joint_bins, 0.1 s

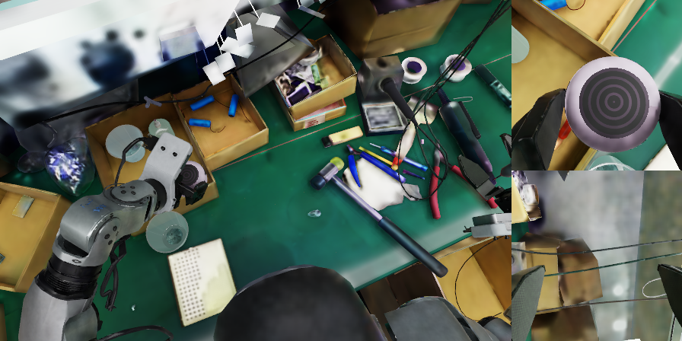R joints 15 -38 -70 8 1 -68 44, 175 -348 225, 96 26 10, -9 -3 100, 81. L joints -86 61 -43 -3 -89 75 1, 332 73 106, 40 -47 -78, -75 -66 1, 64. Camera 107 27 651, 34 -12 -93, -34 -94 0

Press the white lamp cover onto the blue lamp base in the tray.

128 128 128 128 128 128 128 255 127 123 122 141 131 121 132 71
